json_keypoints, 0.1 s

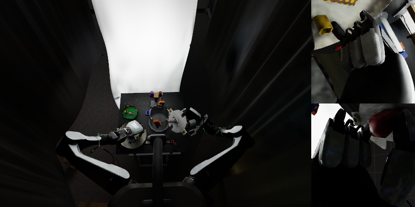R 351 -138 212, -36 77 54, -91 -42 -1, 26, tips 40 97 69, 43 48 76, 23 76 1, 39 72 -12, 53 71 -25. L 331 127 17, -39 -43 -82, 74 -67 -1, 28, tips 33 -100 76, 36 -50 82, 15 -76 10, 30 -76 -4, 44 -76 -15. Camera -127 35 1157, 54 -3 -84, -4 -100 1
{"right": {"points": [394.0, -229.7, 147.5, 372.2, -128.2, 211.9, 330.3, -147.5, 211.6], "thumb": [39.5, 97.0, 68.5], "index": [43.3, 47.8, 76.4], "middle": [23.1, 75.8, 0.6], "ring": [38.7, 72.2, -11.8], "little": [53.3, 71.1, -24.9]}, "left": {"points": [377.7, 178.0, 114.4, 348.8, 110.6, 16.5, 312.8, 142.9, 16.8], "thumb": [33.2, -100.5, 76.0], "index": [36.1, -49.7, 82.5], "middle": [14.8, -76.5, 9.8], "ring": [30.5, -76.3, -3.8], "little": [43.9, -76.4, -14.7]}}

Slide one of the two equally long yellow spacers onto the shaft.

{"right": {"points": [394.4, -229.7, 147.4, 360.6, -133.7, 211.8, 342.4, -142.0, 211.7], "thumb": [39.9, 96.9, 68.2], "index": [43.3, 47.5, 76.5]}, "left": {"points": [378.0, 178.4, 114.2, 349.9, 110.2, 16.3, 312.4, 144.0, 16.5], "thumb": [33.2, -100.0, 75.9], "index": [36.1, -50.4, 82.2], "middle": [14.8, -76.5, 9.9], "ring": [30.5, -76.3, -3.7]}}
